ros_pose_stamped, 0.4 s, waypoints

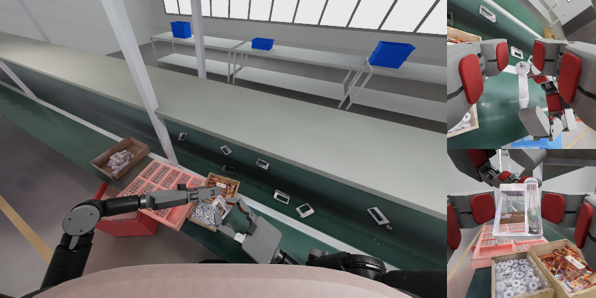R 346 9 235, 60 78 16, 80 -61 -3, 33. L 400 30 277, 38 -83 -41, -49 -55 68, 37. Base. Camera 80 2 879, 69 -1 -73, 0 -100 1
right_pose: {position: {x: 0.3462, y: 0.0088, z: 0.2354}, orientation: {x: -0.585, y: -0.277, z: -0.678, w: 0.348}}
right_gripper: {position: 0.0327}
left_pose: {position: {x: 0.3996, y: 0.0301, z: 0.2774}, orientation: {x: 0.829, y: -0.130, z: 0.298, w: 0.454}}
left_gripper: {position: 0.0375}
base: {forward: 0.0000, left: 0.0000, turn_left: 0.000}

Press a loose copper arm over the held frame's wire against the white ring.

right_pose: {position: {x: 0.3152, y: -0.0496, z: 0.2380}, orientation: {x: -0.584, y: -0.277, z: -0.680, w: 0.347}}
right_gripper: {position: 0.0237}
left_pose: {position: {x: 0.4556, y: 0.0359, z: 0.2135}, orientation: {x: 0.846, y: -0.192, z: 0.343, w: 0.361}}
left_gripper: {position: 0.0373}
base: {forward: 0.0000, left: 0.0001, turn_left: 0.000}
